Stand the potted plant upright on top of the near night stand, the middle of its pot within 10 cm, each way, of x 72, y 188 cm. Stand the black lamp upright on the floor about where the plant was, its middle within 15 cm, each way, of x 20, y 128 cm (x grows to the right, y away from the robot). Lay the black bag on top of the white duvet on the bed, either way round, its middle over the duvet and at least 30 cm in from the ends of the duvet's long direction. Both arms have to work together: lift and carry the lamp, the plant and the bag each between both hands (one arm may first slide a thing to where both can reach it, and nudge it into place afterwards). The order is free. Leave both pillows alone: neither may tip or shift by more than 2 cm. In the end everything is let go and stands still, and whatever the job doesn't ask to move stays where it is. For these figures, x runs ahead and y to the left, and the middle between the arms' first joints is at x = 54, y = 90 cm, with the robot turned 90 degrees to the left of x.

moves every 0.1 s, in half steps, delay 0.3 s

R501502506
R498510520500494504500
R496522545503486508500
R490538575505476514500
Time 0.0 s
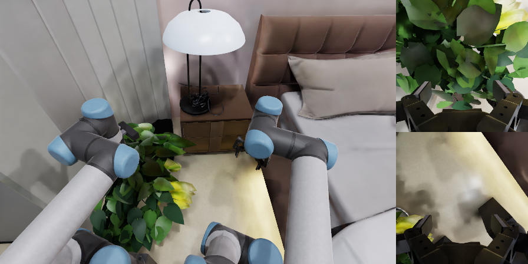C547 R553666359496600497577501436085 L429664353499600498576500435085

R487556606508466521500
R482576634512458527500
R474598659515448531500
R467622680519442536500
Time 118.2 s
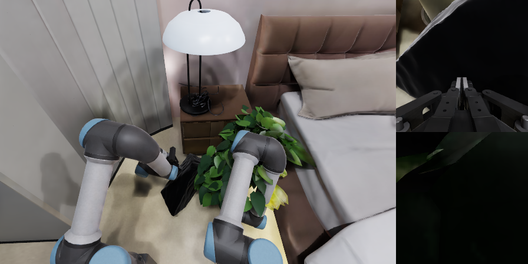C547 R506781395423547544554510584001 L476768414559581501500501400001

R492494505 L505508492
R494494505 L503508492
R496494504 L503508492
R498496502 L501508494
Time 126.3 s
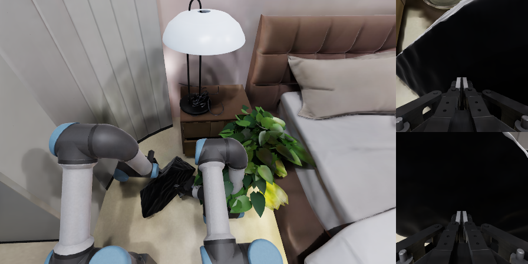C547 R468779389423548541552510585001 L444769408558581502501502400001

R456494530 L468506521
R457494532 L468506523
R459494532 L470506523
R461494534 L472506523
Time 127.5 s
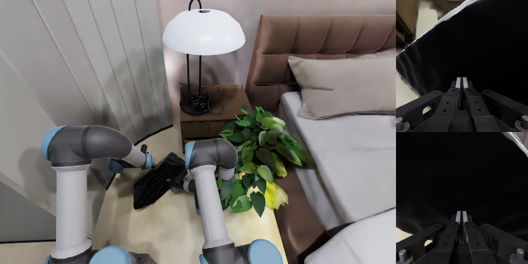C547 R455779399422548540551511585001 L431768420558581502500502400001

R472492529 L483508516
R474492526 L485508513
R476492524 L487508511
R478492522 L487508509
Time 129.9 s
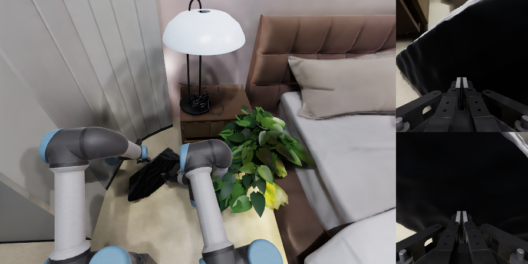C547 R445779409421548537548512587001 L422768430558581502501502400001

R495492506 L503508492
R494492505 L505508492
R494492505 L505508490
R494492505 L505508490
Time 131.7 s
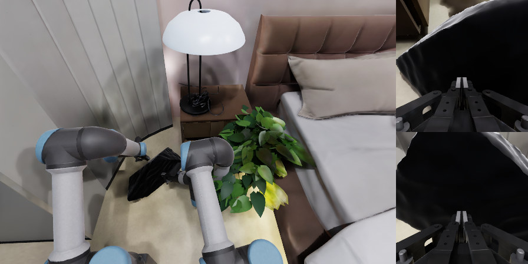C547 R447773406420547538548511587001 L421763429559581500500500400001

R497416490 L521428464
R495416490 L523430462
R495414490 L525432460
R497434490498498500499 L529450461
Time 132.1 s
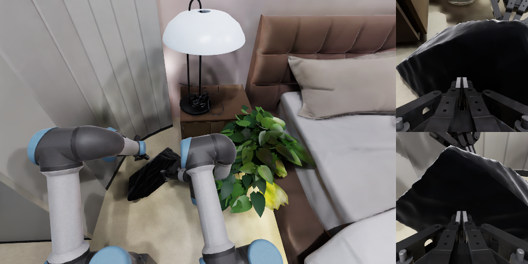C547 R447762406420547538548511587001 L423755425559581500500500400001

R501456490 L531466463
R505474490498496500499 L533482465
R507488489 L530490471
R513496487500494500499 L530492471
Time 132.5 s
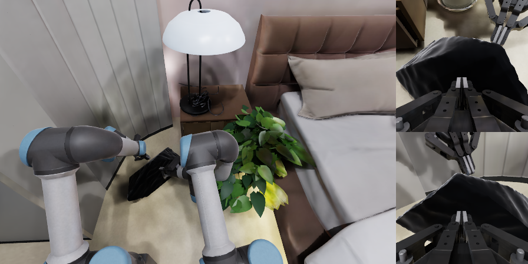C547 R446753405420547538547511587001 L426749420559581500500500400001

R519502482500492500499 L532492471
R524504480500492500499 L534492471
R524506480500492500499 L530492473
R526508478500492502499 L532492473
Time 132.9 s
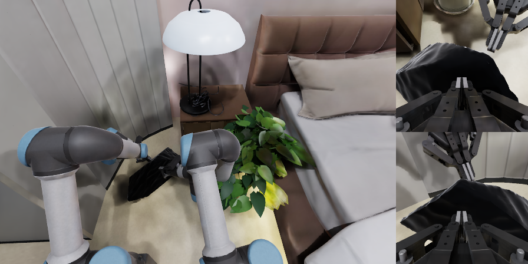C547 R447752403419547536546511588001 L429748417559581500500500400001

R528508475500492502499 L532492471
R530510475500492502499 L533492469
R528512475498492502499 L530492473
R530514473498492502499 L532494471
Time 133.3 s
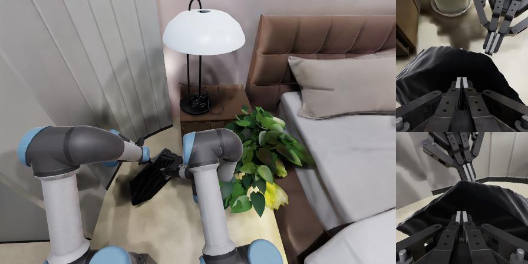C547 R449752401418546533543511590001 L433748414559581500500500400001

R530518473498492502499 L532494473
R530518473498492502499 L532494473
R530520473498492502499 L530496473
R522516478498494500499 L522496480
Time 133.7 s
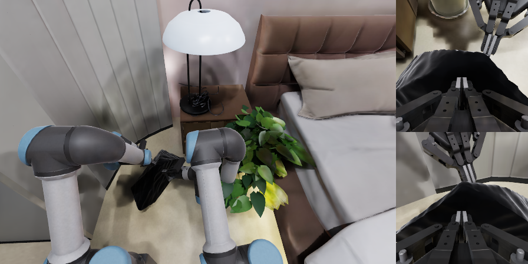C547 R452752398416545531539511591001 L437748410559581500500500400001

R520516480498494500499 L520496480
R521516482498494500499 L518498480
R521518482498494500499 L518498480
R519518482 L518498480
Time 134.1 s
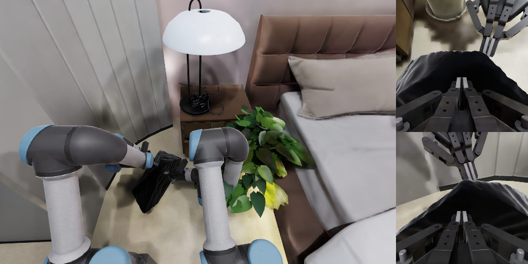C547 R455754396415545528536511593001 L440748407559581500500500400001

R519518482498494500499 L519500482
R517516482 L517500482
R515514485 L515500485
R513514487 L511500485
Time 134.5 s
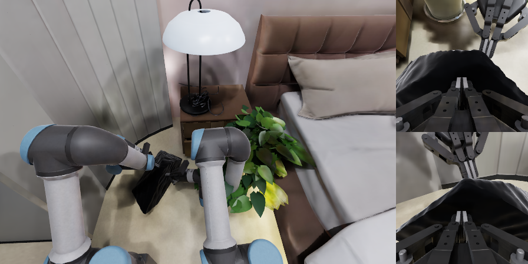C547 R457755394414544526534511593001 L442748405559581500500500400001

R513512487498498502499 L511500487
R511512489 L509500487
R511512489498496502499 L509500487
R511512489 L507500489
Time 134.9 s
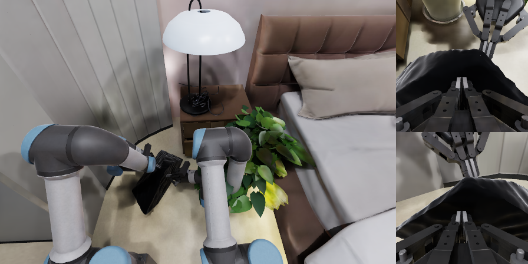C547 R459756393414544525532511594001 L444748403559581501500501400001

R511512489 L507500489
R509512491 L507500489
R509510491 L505500492
R509510491 L505502492
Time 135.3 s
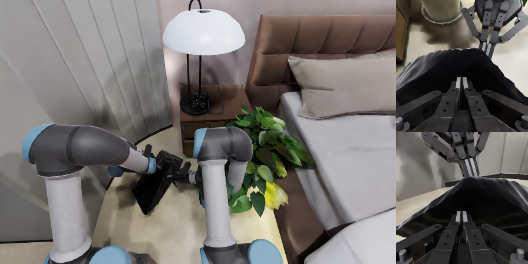C547 R460756392413544523531511594001 L445748402559581501500501400001

R509510491 L505502492
R509510491498498500499 L505502492
R507510491 L505502492
R507510491 L505502490
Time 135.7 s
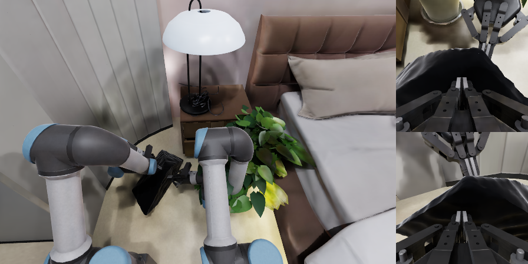C547 R460757391413543523531511595001 L446748401559581501500501400001

R507510491 L505502490
R507510491 L505502490
R507510491498498500499 L503502490
R507510491 L503502492
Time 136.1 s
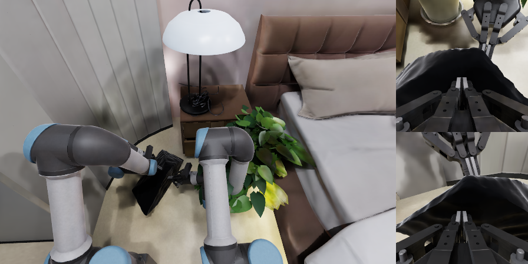C547 R461757391413543522530511595001 L447748401559581501500501400001

R505510494 L501502492
R505508494 L499500494
R504508496 L500500496
R504508496 L498500496
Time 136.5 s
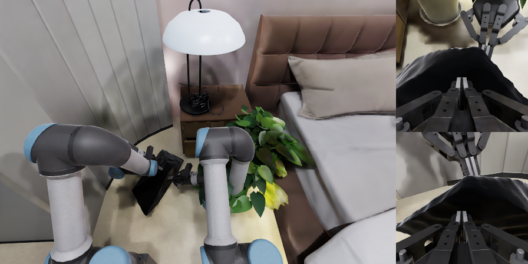C547 R461757390413543522529511595001 L448749400559581501500501400001

R504506496
R504504498
R502502498
hold
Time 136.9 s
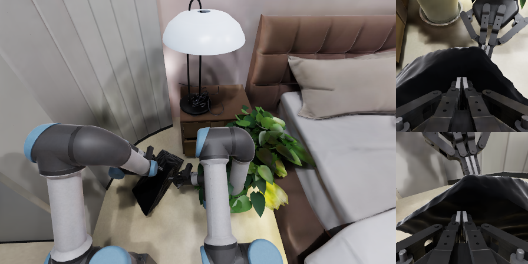C547 R462758390412543521529512595001 L448749400559581501500501400001

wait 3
R510498499 L507500493
R522498498 L515500489
R532498495502500500499 L521500486
R540498495 L527500484
R544496496506500499499 L530500481500500498499
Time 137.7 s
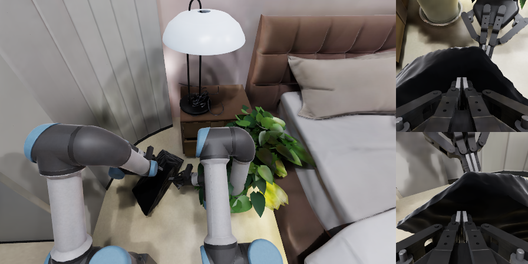C547 R463759389412544521529512595001 L448749400559581501500501400001

R546494496506500499499 L532500481
R548496496506500499499 L534502479
R548496494506500499499 L536502479500502498499
R548498494506498499499 L536504479
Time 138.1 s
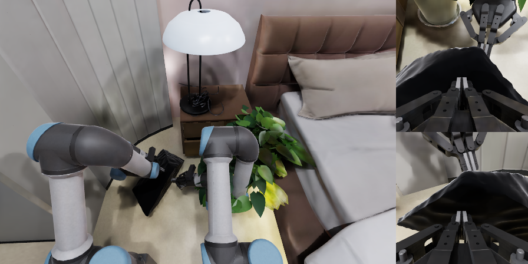C547 R467759388413544521529512595001 L451749398559581501500501400001

R545500492506498499499 L538506479
R545504492506498499499 L540508476500502498499
R543506490506500499499 L540510476
R541508490508500499499 L542512476
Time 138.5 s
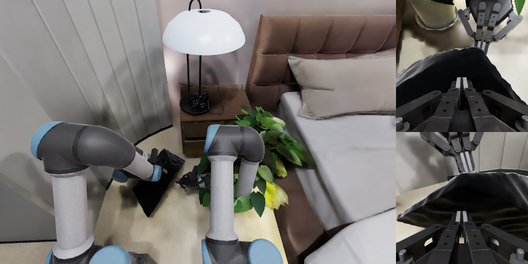C547 R472759387413543522529510595001 L455749396560580500500501400001

R541512488508500499499 L542514476500502498499
R539514489506500499499 L540514476
R539518487 L540516476500502498499
R537522485506500499499 L540518474
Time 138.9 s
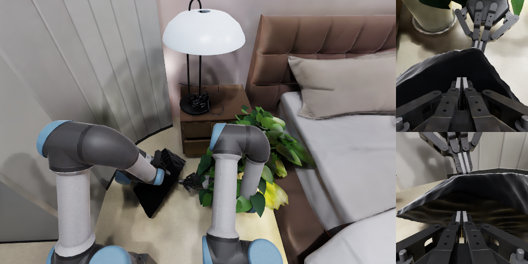C547 R478760386413543523528507596001 L461750393561580500499501400001

R537524485 L538520475498502498499
R535526483 L538522475
R535528483506500499499 L538522477498502498499
R533528483 L538522477
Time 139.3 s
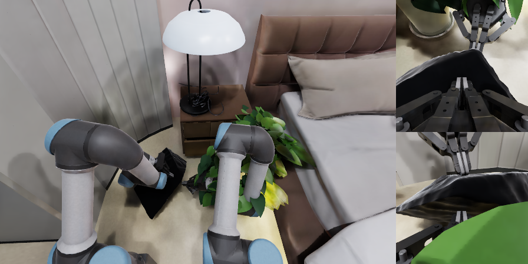C547 R482762384413543524528505596001 L465751391561579500498501400001

R533530483 L538524477500502498499
R531532483506500499499 L536526477
R531532483 L536526477
R531534483 L536528479500502498499
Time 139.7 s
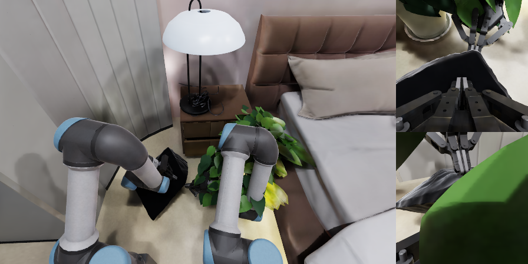C547 R486765383413542525528503596001 L470753388562578499497501400001

R529534483506500501499 L534528479
R529534483 L534528479
R529536483506498499499 L534528479500502498499
R527536484 L534528479
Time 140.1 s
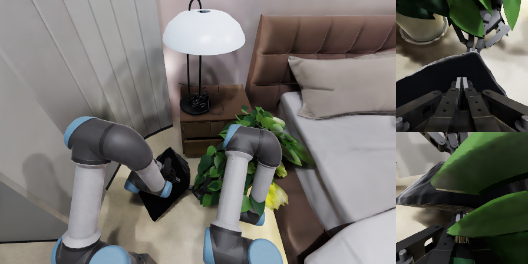C547 R490769381413542525528501596001 L475756385563578499497501400001

R527536484 L534526479
R527538486504498496499 L534522479
R525540486503498494499 L534516479500502498499
R525540486501496492499 L534512479
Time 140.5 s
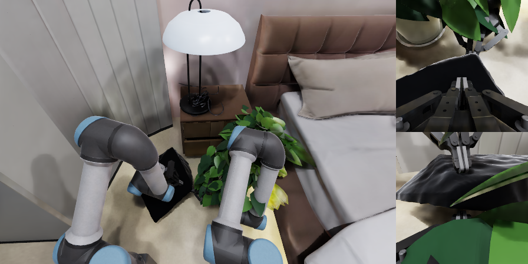C547 R494774378413542526528499596001 L480760383563577498496502400001

R523542486501496490499 L534508479
R523542488501496490499 L534504479
R523544488501494490499 L534502479500502498499
R523544490501494488499 L536500479
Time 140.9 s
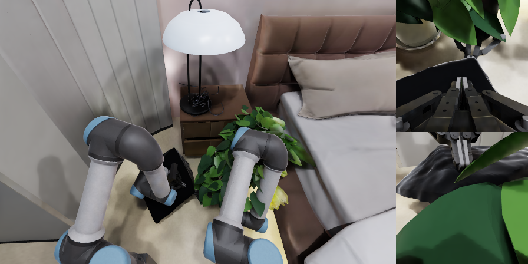C547 R497779377414543525527497596001 L484762380564577498495501400001

R521546490501494488499 L538500479
R521546492499494488499 L538498477
R519546492499494488499 L538498477500500498499
R520548494499494488499 L540498476
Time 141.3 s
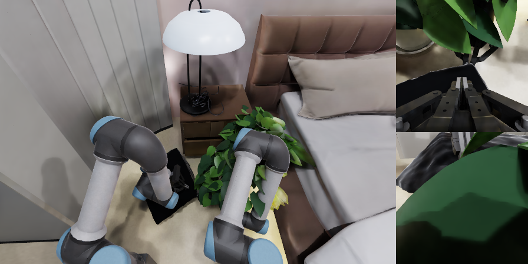C547 R500784375415547524525496597001 L488762378564577498494501400001

R518548494501494488499 L540498476
R516548495501494488499 L540498476
R516546495501494488499 L540498474500500498499
R514546497501496488499 L540500474
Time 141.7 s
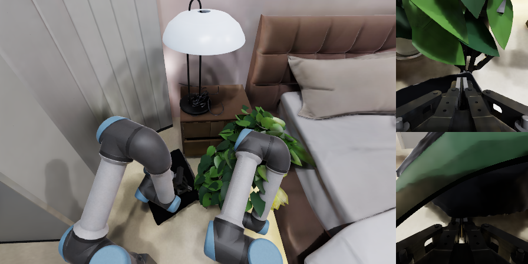C547 R501789374417551522522495597001 L492762375565576497494501400001

R514544497501496490499 L542500474
R514544497501496490499 L542500474500502498499
R514544497501494490499 L542500476
R522538494501494490499 L538500477
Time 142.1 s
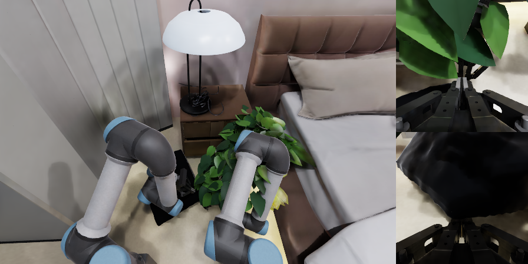C547 R503795373419555520520494598001 L498762372565576497494501400001

R527532490501496490499 L534500479
R533526487501496492499 L530500481
R539520485501498494499 L527502486
R540514480499498494499 L523502488
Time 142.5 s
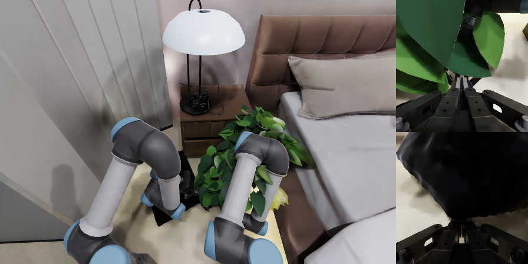C547 R505799372421559518517493598001 L503762369566575497494501400001

R542510478 L519502488500500498499
R542508476500498496499 L519502488
R544508478500496496499 L521502486
R544506478501496494499 L523504486
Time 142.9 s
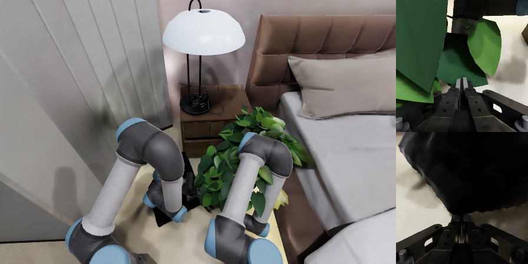C547 R510802370422561517516493598001 L506762367566575497493501400001

R541506482501496494499 L527506484
R537504485501496494499 L529508483
R533504487501496494499 L529510483
R531504489501496494499 L529512483
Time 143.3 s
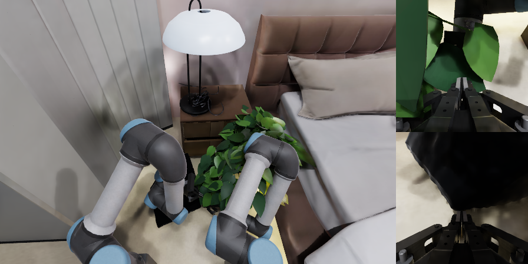C547 R515803367423562516515493599001 L509762365566575497493501400001

R527504490501498494499 L527512486502500498499
R525502492501498494499 L525510488
R522502494501498494499 L523508488
R520502494501498494499 L521508490
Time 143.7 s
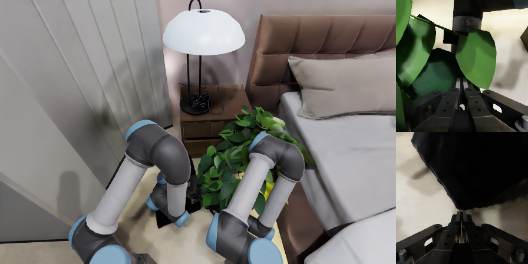C547 R518804365424563515513492599001 L512763363566575497493501400001

R518502496501498494499 L519508492
R516502497 L517506492
R514500499 L516506495
R512500499 L512504495
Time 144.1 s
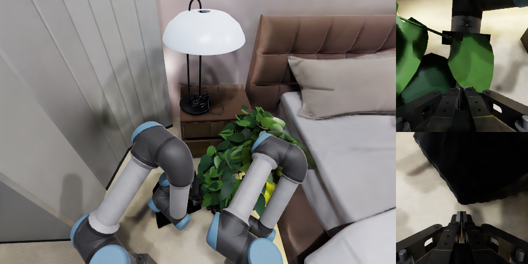C547 R520804364425565515513492599001 L514764362567574497493502400001

R512500501500498496499 L512504497
R510500501 L510504497
R510500501 L510504497
R510500501 L510504497
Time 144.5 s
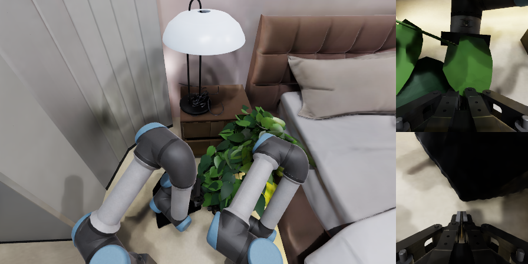C547 R522805363426566514512492599001 L516765361567574497493502400001

R510498501 L510502497
R510498501 L510502497
R510498499502498498499 L508502497
R508500499 L508502497
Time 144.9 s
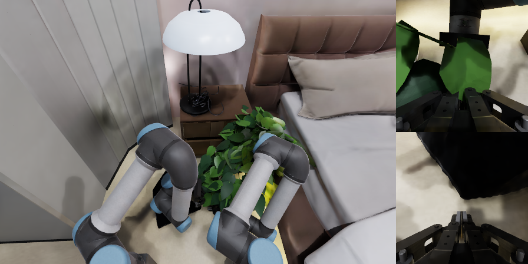C547 R522805363427567514511492599001 L517766360567574497493502400001

R508500499 L508502499
R508500501 L508502499
R508500501502498496499 L508502499500502498499
R508500501 L508502499
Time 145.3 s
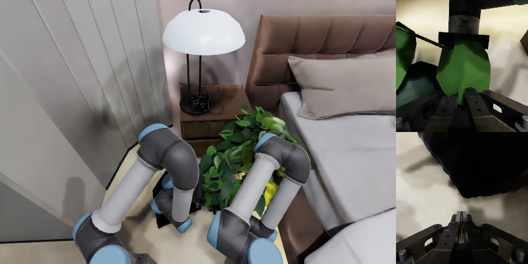C547 R523805362427567513511492599001 L518766359567574497493502400001

R508500499 L508504497
R508498501 L508502497
R508498501 L508502497
R506498501 L506502499
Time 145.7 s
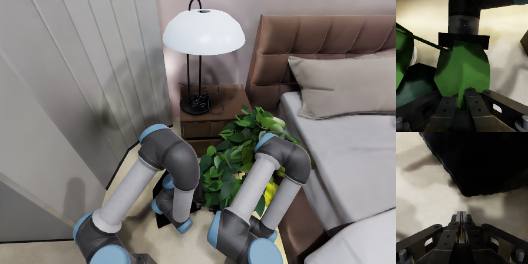C547 R524805362427568513510492599001 L519766359567574497493502400001

R506498503 L504500500
R504498504
R504498504
R504498504
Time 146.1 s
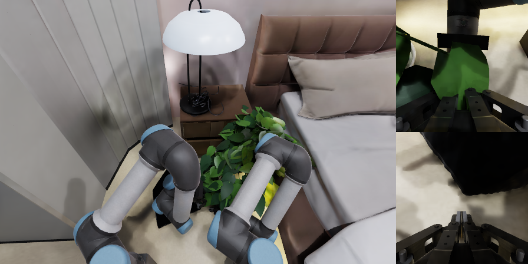C547 R524805362428568513510492599001 L520767359567574496492502400001

R502498502
hold
hold
hold
hold
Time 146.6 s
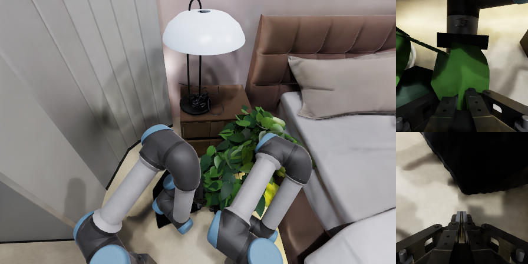C547 R525805362428568513510491599001 L520767359568574496492502400001

L485498509502498500499
L444486529506496499499
L386472554514492497499
L320454574522488494499
L260438581530484493499
L299446564526486494499
L274438552530484495499
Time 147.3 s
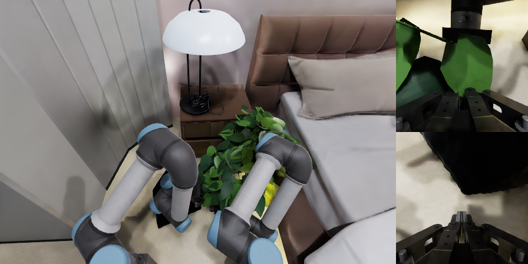C547 R525805362428568513510491599001 L514766362568573499494504400001

L264434535534482497499
L255430519536480499499
L308444509528484500499
L331450497526486500499
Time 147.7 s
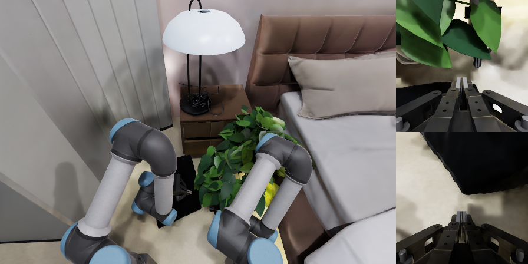C547 R525805362428568513510491599001 L488759370569571511500515401001

L375460493520488500499
L415472493514492501499
L447480495510496501499
L472488496506498499499
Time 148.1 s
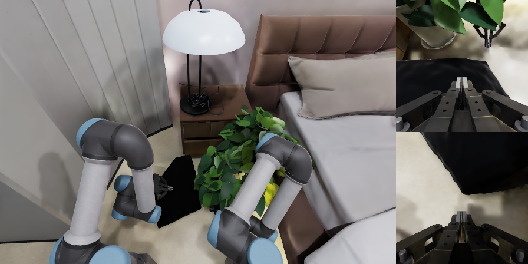C547 R525805362428568513510491599001 L463753372568569525507527404001

L486492499
L492494501
L496494500
L498496500
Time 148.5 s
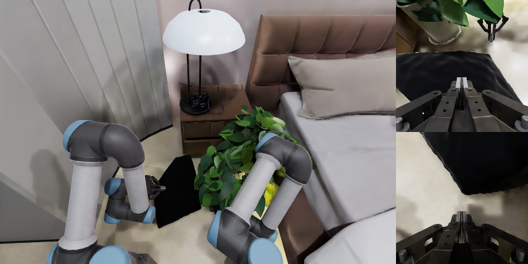C547 R525805362428568513510491599001 L455750371568568530510532406001

hold
hold
L490500503502500502499
L465502513510498505499
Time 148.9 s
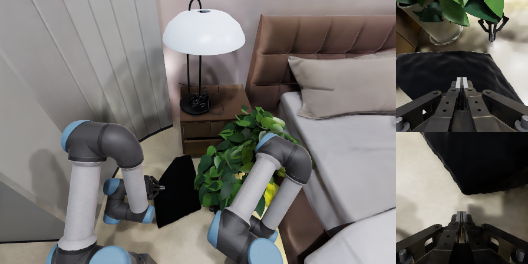C547 R525805362428568513510491599001 L454750371568567530510532406001

L426506525521498510499
L383510534531498515499
L341516538540496523499
L310520535547496528499
L293522526547496532499
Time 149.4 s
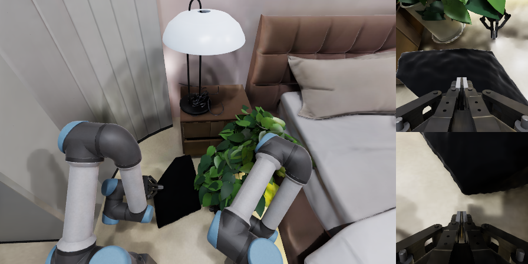C547 R525805362428568513510491599001 L449750373566567534510538408001

L297522516545496534499
L318520506539496533499
L357518498528496526499
L405514496520498518499
